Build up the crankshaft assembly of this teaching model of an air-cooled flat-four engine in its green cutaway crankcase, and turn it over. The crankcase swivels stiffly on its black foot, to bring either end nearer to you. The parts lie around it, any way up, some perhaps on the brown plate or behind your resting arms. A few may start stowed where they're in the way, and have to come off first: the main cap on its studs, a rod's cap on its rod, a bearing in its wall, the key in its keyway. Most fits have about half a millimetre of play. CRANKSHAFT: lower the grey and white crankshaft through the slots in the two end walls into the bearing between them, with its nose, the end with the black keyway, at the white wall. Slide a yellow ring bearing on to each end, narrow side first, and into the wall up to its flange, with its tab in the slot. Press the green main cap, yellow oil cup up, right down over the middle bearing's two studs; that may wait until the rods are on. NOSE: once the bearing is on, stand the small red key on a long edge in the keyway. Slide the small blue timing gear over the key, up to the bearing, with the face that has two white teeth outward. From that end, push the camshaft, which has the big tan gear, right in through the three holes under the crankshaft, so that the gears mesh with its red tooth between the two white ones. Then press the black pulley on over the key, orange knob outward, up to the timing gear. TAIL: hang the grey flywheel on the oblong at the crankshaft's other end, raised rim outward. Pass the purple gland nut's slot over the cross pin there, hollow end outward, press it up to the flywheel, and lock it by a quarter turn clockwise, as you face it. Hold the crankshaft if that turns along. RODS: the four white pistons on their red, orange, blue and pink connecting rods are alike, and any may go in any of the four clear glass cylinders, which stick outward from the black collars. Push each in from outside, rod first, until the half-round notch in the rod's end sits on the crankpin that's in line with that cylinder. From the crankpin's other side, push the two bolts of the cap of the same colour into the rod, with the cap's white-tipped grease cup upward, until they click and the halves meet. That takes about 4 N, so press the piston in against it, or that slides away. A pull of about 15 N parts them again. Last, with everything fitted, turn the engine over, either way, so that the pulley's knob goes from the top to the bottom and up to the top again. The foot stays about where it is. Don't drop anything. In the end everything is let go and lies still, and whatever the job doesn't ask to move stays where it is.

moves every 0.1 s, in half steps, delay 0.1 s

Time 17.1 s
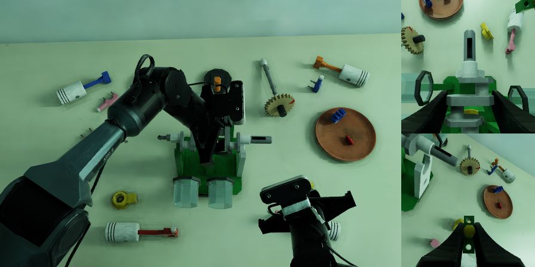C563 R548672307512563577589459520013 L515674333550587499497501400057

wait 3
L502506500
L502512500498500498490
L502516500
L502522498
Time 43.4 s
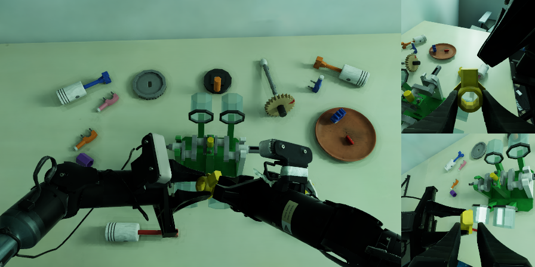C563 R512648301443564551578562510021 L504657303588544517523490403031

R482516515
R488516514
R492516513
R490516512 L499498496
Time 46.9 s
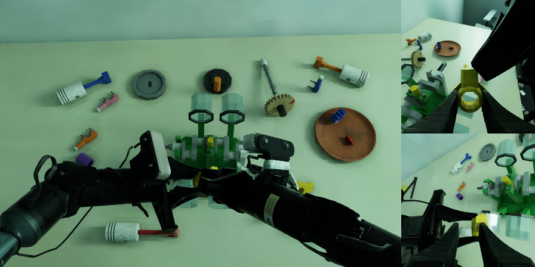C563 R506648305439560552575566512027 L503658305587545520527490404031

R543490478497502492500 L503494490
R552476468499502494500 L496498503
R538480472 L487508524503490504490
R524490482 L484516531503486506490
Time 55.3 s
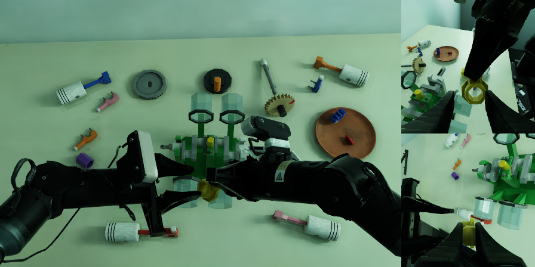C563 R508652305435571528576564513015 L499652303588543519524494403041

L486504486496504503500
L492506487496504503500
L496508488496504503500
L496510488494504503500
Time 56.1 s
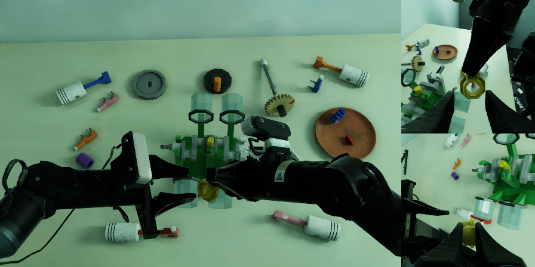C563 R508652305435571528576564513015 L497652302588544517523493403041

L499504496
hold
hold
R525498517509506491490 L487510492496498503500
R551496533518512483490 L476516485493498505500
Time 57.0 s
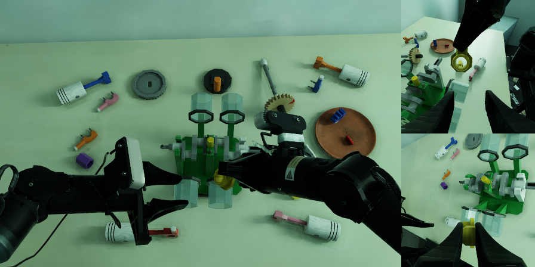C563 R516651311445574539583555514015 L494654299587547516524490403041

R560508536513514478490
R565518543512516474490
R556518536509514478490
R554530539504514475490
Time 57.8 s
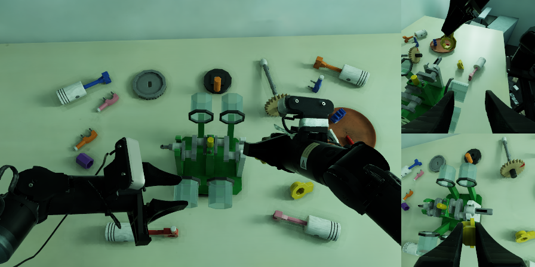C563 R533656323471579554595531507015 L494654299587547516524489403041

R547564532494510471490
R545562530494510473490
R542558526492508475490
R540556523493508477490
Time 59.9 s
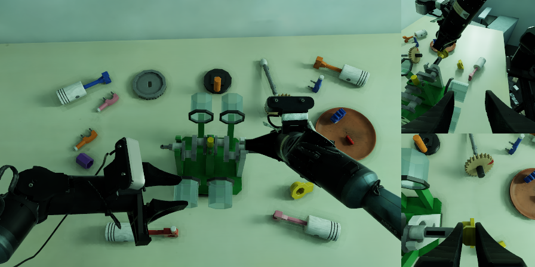C563 R543677334501586550600499498015 L494654299587547516524489403041

hold
hold
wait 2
R494500499
R488502500498500498490
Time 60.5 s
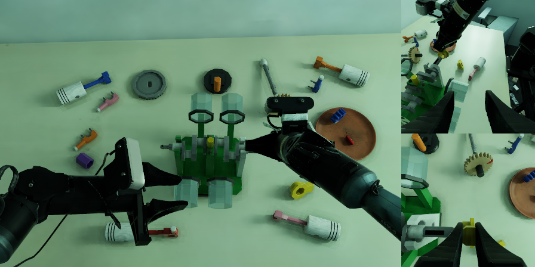C563 R543678334502587550600499498015 L494654299587547516524489403041

R490500499
R492500499
R494500499
R492500499
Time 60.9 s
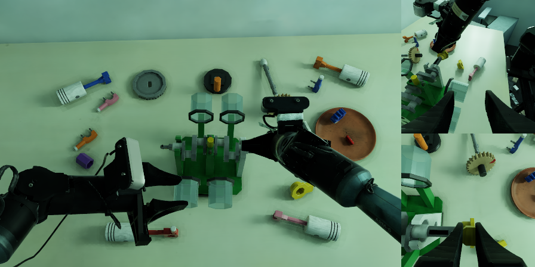C563 R541678334503587549600498498015 L494654299587547516524489403041

R492500499
R492500501
R492500501
R488500502
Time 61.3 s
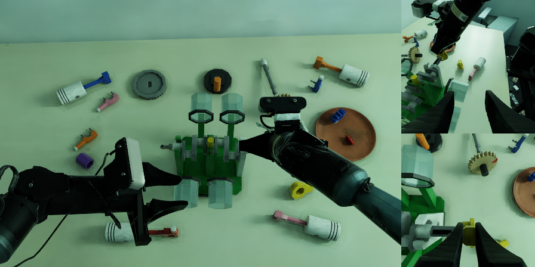C563 R540678334503587549600498498015 L494654299587547516524489403041

R486500500
R484498500
R484498500
R482498501
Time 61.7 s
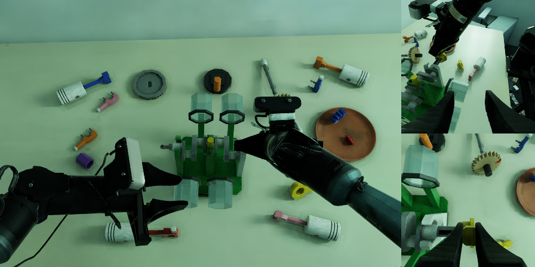C563 R537678334503587549600498498015 L494654299587547516524489403041

R482500501
R488500500
R490500499
R488500500
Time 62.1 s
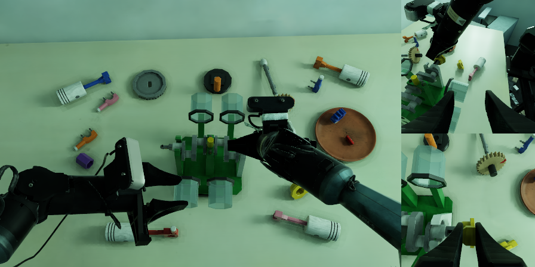C563 R535678334503587549600498498015 L494654299587547516524489403041

R484500500
R482498501
R484498500
R484498500
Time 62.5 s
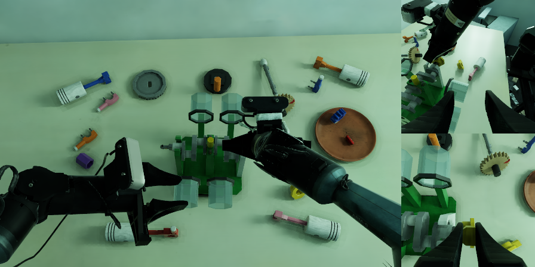C563 R532678334503587549600498498015 L494654299587547516524489403041

R488500500
R494500501
hold
hold
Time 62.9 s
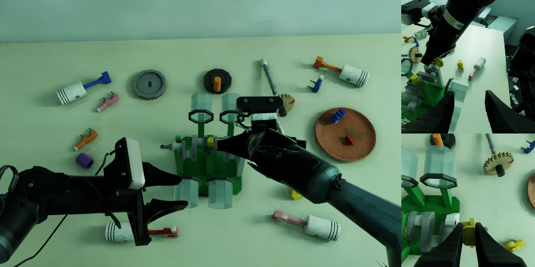C563 R530678334503587549600498498015 L494654299587547516524489403041

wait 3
R498498500
R496498501
R492500501
R492500501
R492502499
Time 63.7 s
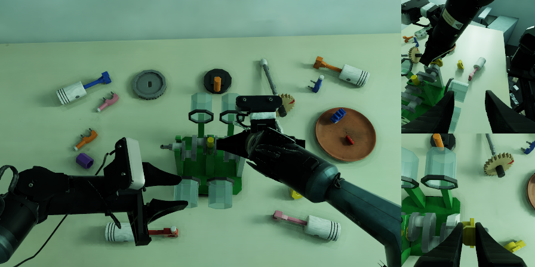C563 R529678334503587549600498498015 L494654299587547516524489403041

R488500500
R486500500
R486500500
R482500501
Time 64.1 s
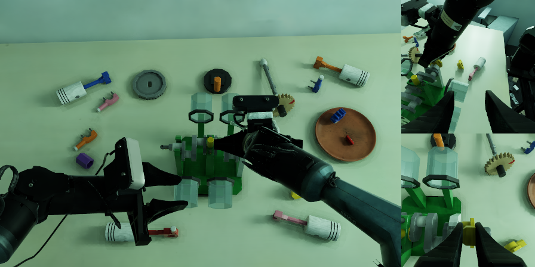C563 R529678334504587549600496497015 L494654299587547516524489403041

R476500499
R480500501
R484500500
R482500501
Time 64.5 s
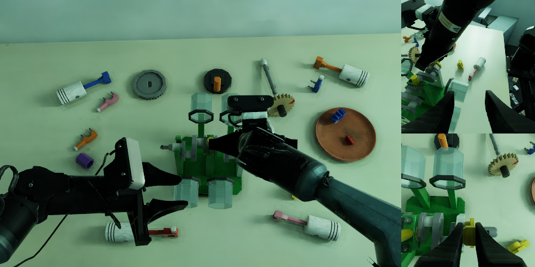C563 R526678335504587549600497498015 L494654299587547516524489403041

R486502500
R490502499
R496500501
R496500501
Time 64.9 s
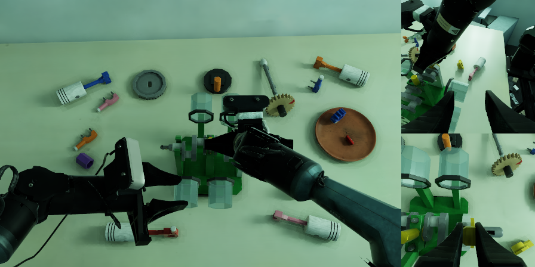C563 R524678335504587549600497498015 L494654299587547516524489403041

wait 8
R498502500502500500514
R498500500502500500509
R498500500500500500506
hold
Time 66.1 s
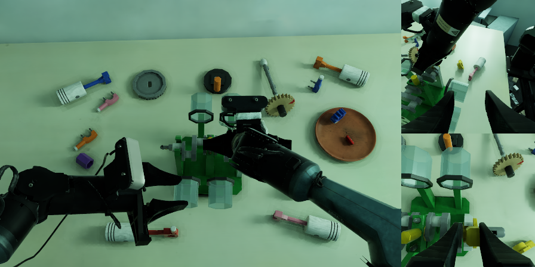C563 R523678334503587550600498498025 L494654299587547516524489403041

R504500499
hold
R503486492
R504470483
R506454471500500498500
R508442460499498496500
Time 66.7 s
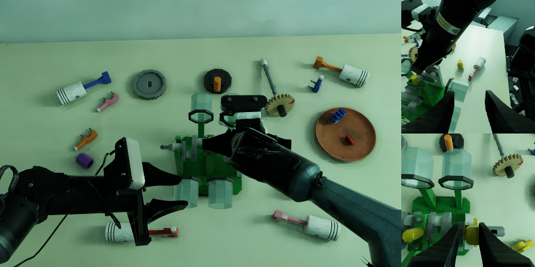C563 R523676334503587550600497498024 L494654299587547516524489403041

R526472458500490486500
R543508459499480476500
R557536461497474468500
R562548465499470466500
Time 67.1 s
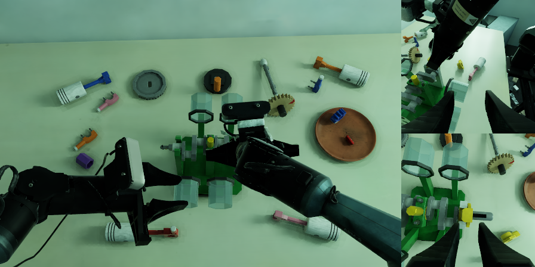C563 R527673327507587549599489505024 L494654299587547516524489403041

R558546467499468468500
R556544468500466470500
R554544466498466470500
R555544464498466470500
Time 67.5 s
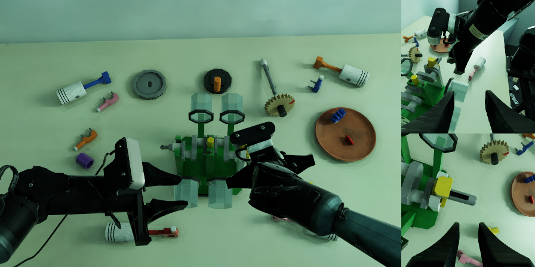C563 R537681321515586550593472521024 L494654299587547516524489403041

R555544464496466472519
R557544463494466473519
R554542466494466475520
R546538469495470479512
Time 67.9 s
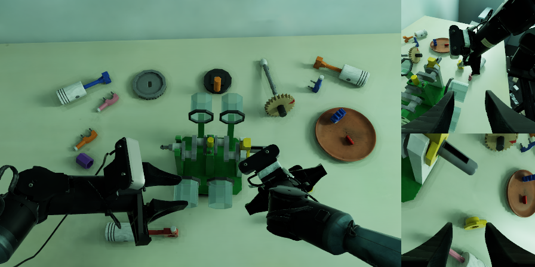C563 R546689315519585550582459539046 L494654299587547516524489403041

R539532474495476482506
R526520484498484488500
R521518491499488492500
R518518495499492494500
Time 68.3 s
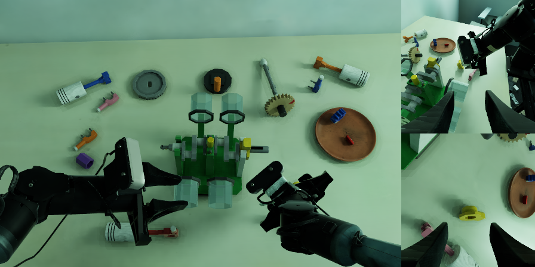C563 R551694312520584550572453550054 L494654299587547516524489403041

R518520497497494496500
R518522497497496496500
R520522497497498494500
R520522497497498494500
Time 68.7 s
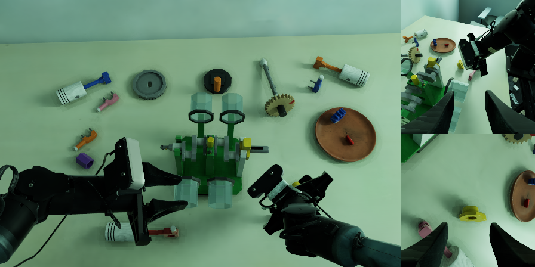C563 R552697312519584551569452554054 L494654299587547516524489403041

R520522497
R520522497497498496500
R518516495
R516512496
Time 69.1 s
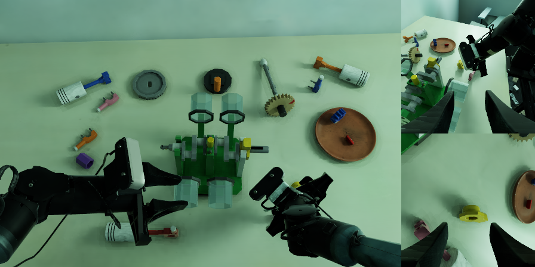C563 R553699312519584551567452556054 L494654299587547516524489403041

R514508496
R514506496
R513506494
R513506494
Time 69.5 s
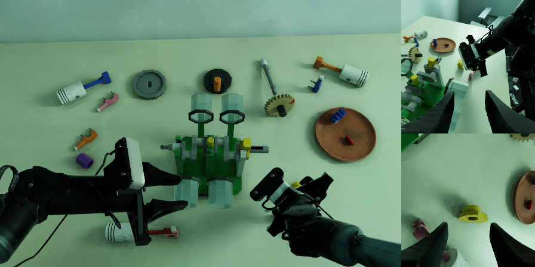C563 R553700312518584551567452557054 L494654299587547516524489403041

R510506497
R506504499
hold
hold
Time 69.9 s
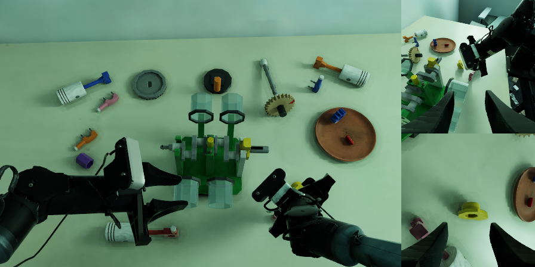C563 R555700311520585550567451556054 L494654299587547516524489403041

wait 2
R505514509496500499500
R509524519494500501500
R509528523494498501500
R501516518
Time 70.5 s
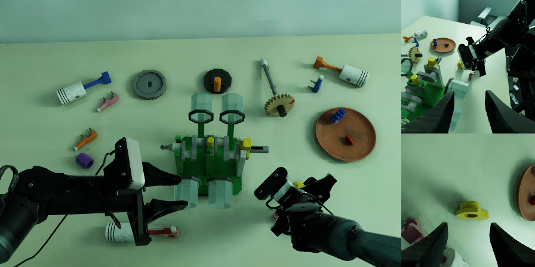C563 R557703312521586547567453557054 L494654299587547516524489403041

R496512517
R496512515
R496514515
R496512515
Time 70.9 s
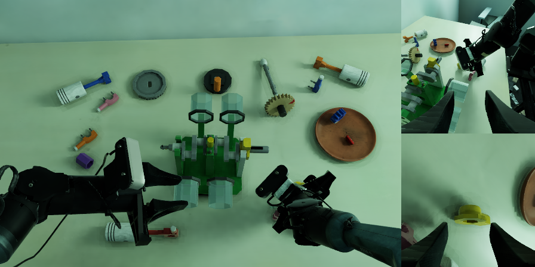C563 R558706314520586546566453558054 L494654299587547516524489403041

R498510512
R498510512
R498510512
R497508510
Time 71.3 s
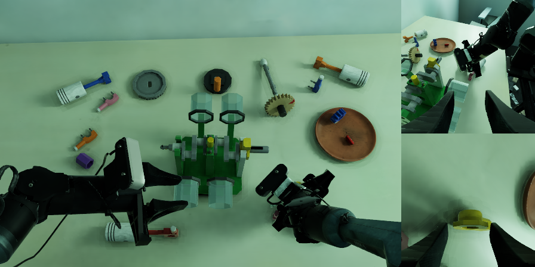C563 R558709316520586546567453558054 L494654299587547516524489403041

R497504507
R495502505
R496502503
R496502503
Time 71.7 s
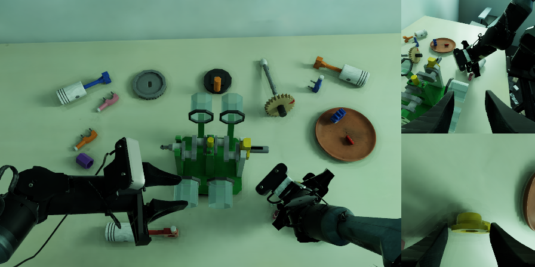C563 R558709317520586547567453558054 L494654299587547516524489403041

R496502503
R496502501
R496502501498500500484
R496502503498500500484
R496498503500500502493
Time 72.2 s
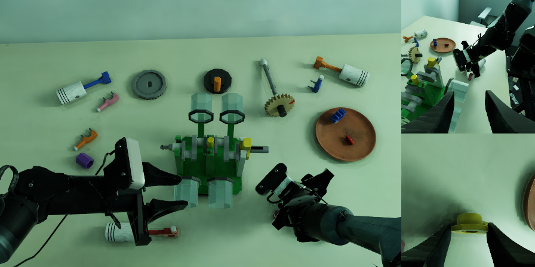C563 R558709317520586547567453558045 L494654299587547516524489403041

R496500499
R496500499
hold
R498500498500500500460
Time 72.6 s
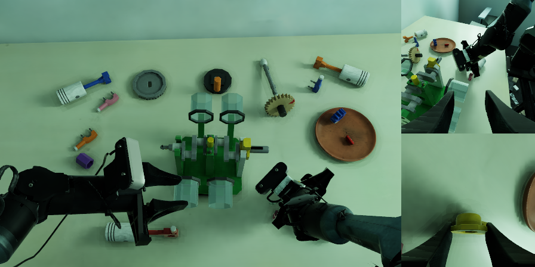C563 R558709317520586547567453558043 L494654299587547516524489403041

hold
R498500498500500500460
R498500498500500500460
R498500498498500500460
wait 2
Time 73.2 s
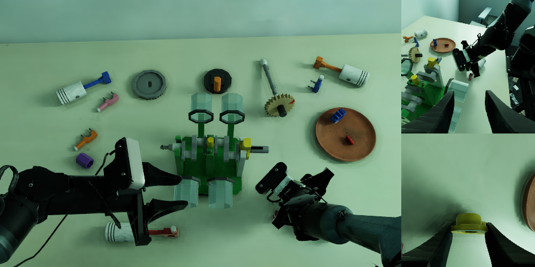C563 R558709317520586547566453558042 L494654299587547516524489403041

hold
hold
R496474503502500502490 L500494500487494496484
R493450507505502503490 L500488500475486492484
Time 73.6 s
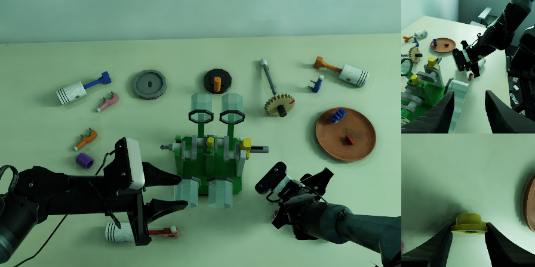C563 R558709317520586546567453558042 L494654299587547516524489404037

R473432510509504517490 L500484500464480489492
R460422514512508527490 L502480500462478487500
R467440511511506521490 L502482500472484490500
R461444510512506527490 L502480500472484490500
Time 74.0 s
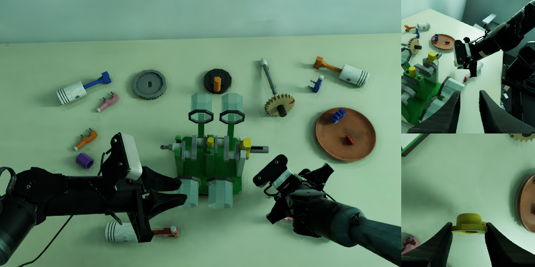C563 R553701318512587548573460555042 L494653299587546517533470410025

R451442509513506533490 L504478499470484488500
R439432511514508542490 L504476499463480485500
R433428512515508546490 L504472499461480483500
R435424509515510548490 L504470499461480483500
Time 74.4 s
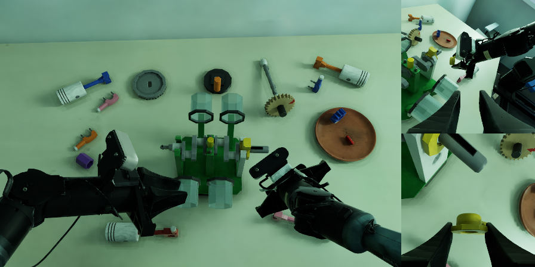C563 R545693319498585552582471550042 L494651299588544518540453421025

R436422507515508548490 L504470499461480483500
R438418505515508548490 L504470497461482483500
R440416503513508549490 L504470497461482483500
R443412500511506549490 L504470497459482484500
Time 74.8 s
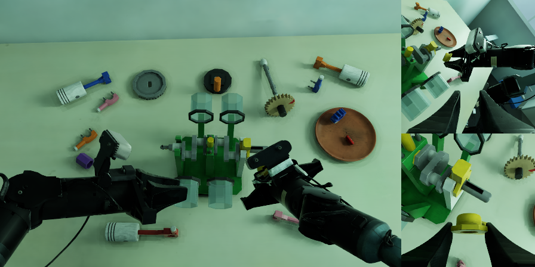C563 R534683319479579558589491544042 L494648299589541520545434440025

R445410498511506549490 L504468497459482484500
R449408493509504549490 L504468497459484484500
R450408491509504549490 L505468495461484483500
R454408488507502549490 L505470495461484483500
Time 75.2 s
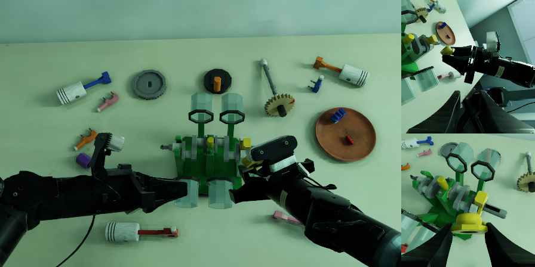C563 R525671319462568562590514541042 L494645299590539521544418463025

R457408484505502550490 L503470495461484483500
R461406481505500550490 L503470495461484483500
R462406477505500550490 L503468495461486481500
R468408474503500550490 L503468495461486481500
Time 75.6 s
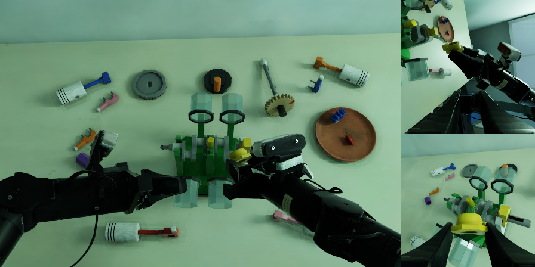C563 R518659316446555564584538539042 L494642298590537523540409488025

R472410472503498550490 L505468493461486481500
R477412469497496547490 L503470493461486483500
R487438478500496530490 L503476495474492488500
R496462488502498516490 L504482497487498494500
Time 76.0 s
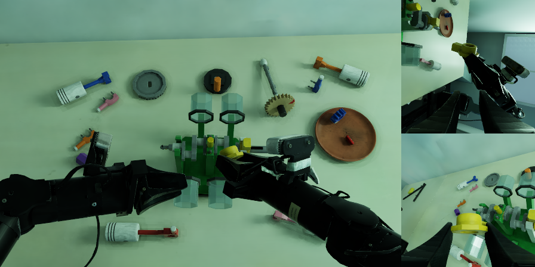C563 R513647312433541562571559538042 L495639298591534523532406512025

R501478496503500506490 L504486497
R504482497 L504488497
R504484499 L502490498
R504484499 L502490498
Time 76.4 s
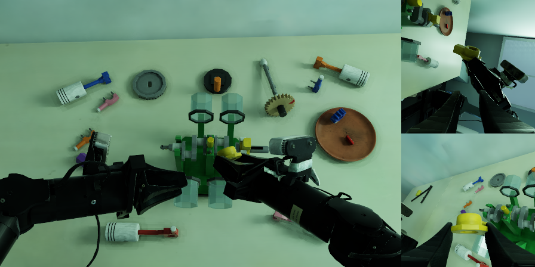C563 R512645311431538561568562538042 L495638298591533523530406517025

R504488501 L502492498
R504492501
R502494502
hold
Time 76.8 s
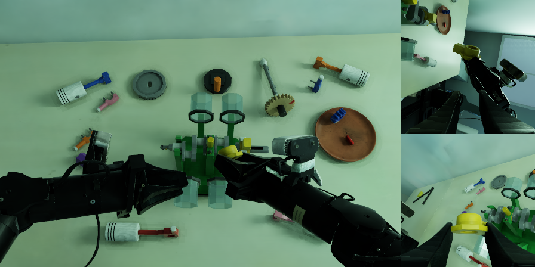C563 R512644311431537562568563538042 L495636297592532522529406516025

hold
hold
hold
R486490490503492506490
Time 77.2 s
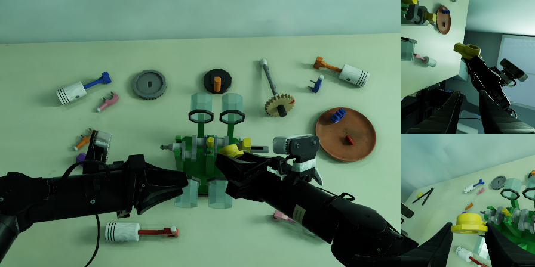C563 R513643311431537562568563538042 L495636297592532522529406515025

R475478479504484512490
R463468471505478518490
R461464465505476520490
R462462463505474520490
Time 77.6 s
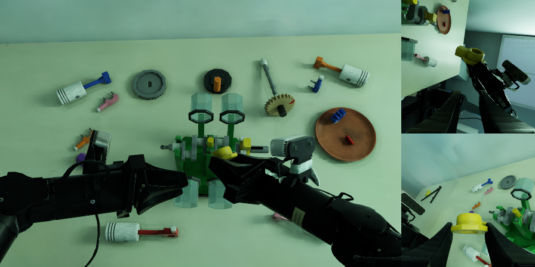C563 R509640308425532558562565544042 L495636297592532522529406515025

R464462463507476519490
R474472471504482516490
R486482484503490510490
R493492493501496504490
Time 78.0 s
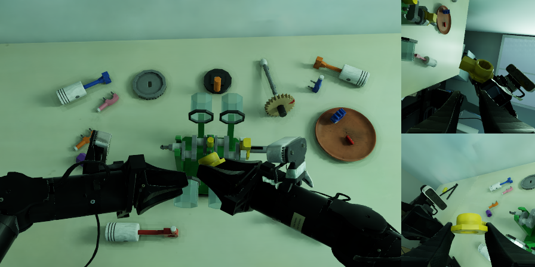C563 R504636304417524550551569552042 L495636297592532522530406515025

R497496496
R497498496
hold
hold
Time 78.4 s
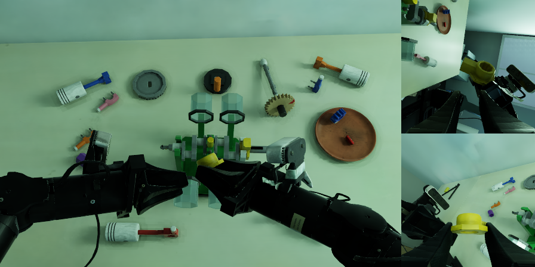C563 R504635303416523549550569552042 L495636297592532522530406515025

hold
R524482501499508510490 L500496500489494495500
R551466505497518519490 L500492498477490491500
R551472505494518517490 L500492498477490491500
R562478507492522517490 L499486496474490490500
